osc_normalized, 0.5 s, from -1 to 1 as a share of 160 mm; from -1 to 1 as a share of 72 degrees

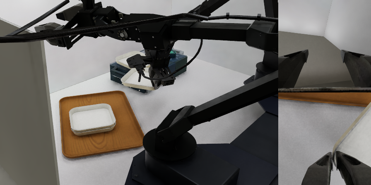R 264 39 137, 32 -17 -93, 85 -37 36, 3. L 302 382 414, 96 27 -8, -28 94 -19, 68. Camera -327 742 604, 61 -64 -48, -72 -69 0

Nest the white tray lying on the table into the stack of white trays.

[0.297, 0.705, -0.259, 0.004, 0.005, 0.394, 1.00, 0.000, 0.000, 0.000, 0.000, 0.000, 0.000, -1.00]
